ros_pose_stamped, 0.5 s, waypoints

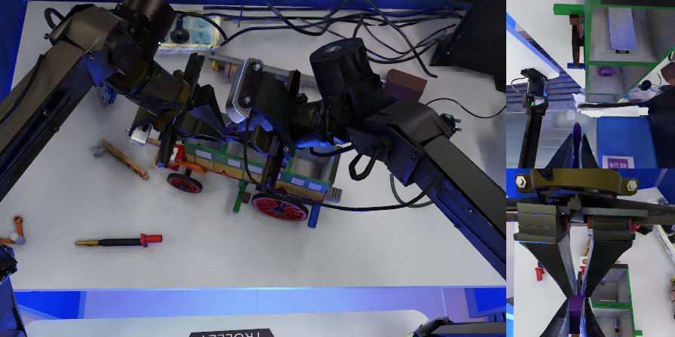R 295 -13 258, 22 78 -58, 96 -28 -1, 11. L 300 7 234, -20 -68 -71, 96 -28 0, 8. Camera -4 10 856, 38 -7 -92, -4 -100 6
right_pose: {position: {x: 0.2951, y: -0.0126, z: 0.2585}, orientation: {x: -0.711, y: -0.533, z: -0.363, w: 0.279}}
right_gripper: {position: 0.0115}
left_pose: {position: {x: 0.3003, y: 0.0066, z: 0.2342}, orientation: {x: 0.739, y: 0.555, z: -0.307, w: 0.227}}
left_gripper: {position: 0.0076}

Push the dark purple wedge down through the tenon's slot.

right_pose: {position: {x: 0.2951, y: -0.0127, z: 0.2586}, orientation: {x: -0.713, y: -0.533, z: -0.362, w: 0.277}}
right_gripper: {position: 0.0000}
left_pose: {position: {x: 0.3049, y: 0.0211, z: 0.2500}, orientation: {x: 0.739, y: 0.556, z: -0.306, w: 0.227}}
left_gripper: {position: 0.0157}
